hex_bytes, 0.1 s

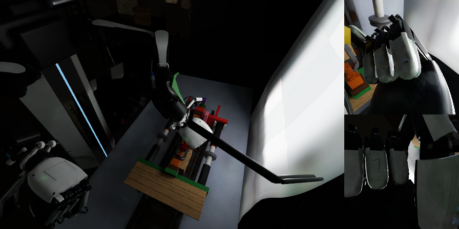R -251 448 88, 17 98 -9, -91 20 36, 0, tips 39 81 64, 39 57 67, 23 74 8, 39 72 -5, 53 72 -17. L 77 533 382, -20 96 19, 72 27 -63, 18, tips 30 -95 71, 31 -50 72, 20 -74 9, 32 -73 -5, 47 -73 -20. Camera 679, 0 73 68, 100 0 0

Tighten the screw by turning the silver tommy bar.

800800800800800800FFF80080080080080080080080080080080080080080080080B82A7F68C97C481BFFF800800800800800800800800800800800800800800800
